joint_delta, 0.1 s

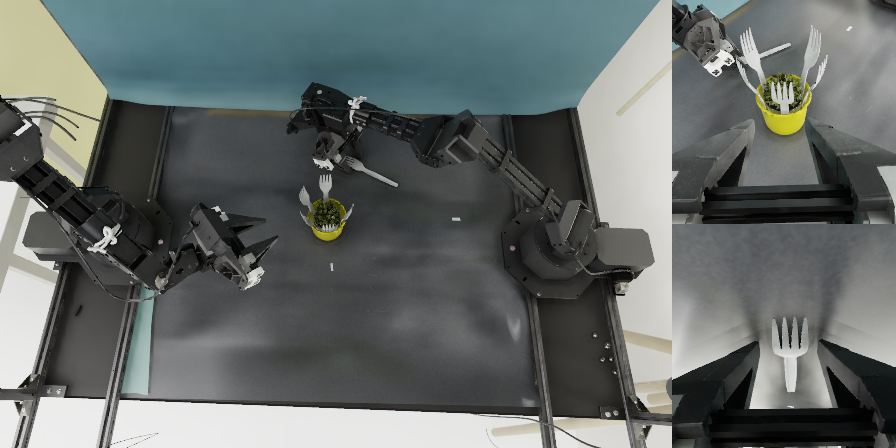R joints -28 62 -53 1 110 3, 223 -34 12, -25 -43 -87, 86 -51 0, 41. L joints -38 -9 49 -101 -65 56, -27 128 188, 58 -71 -40, -78 -62 -3, 37. Camera -307 -13 951, 36 1 -93, 3 -100 0

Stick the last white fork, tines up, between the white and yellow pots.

R499498504499499499459 L500500500500500500501
